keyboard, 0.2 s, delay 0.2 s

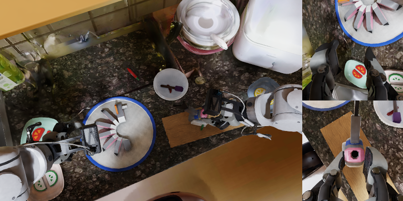R 172 704 197, -70 71 12, 23 6 97, 32. L -205 640 119, 27 83 49, 15 46 -87, 40. Camera 812, 0 94 33, 100 0 0

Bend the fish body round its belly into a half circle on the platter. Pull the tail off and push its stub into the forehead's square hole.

R> d4 f5 i1 q1 l1 x32 L> a8 f2 s6 i1 e7 j5
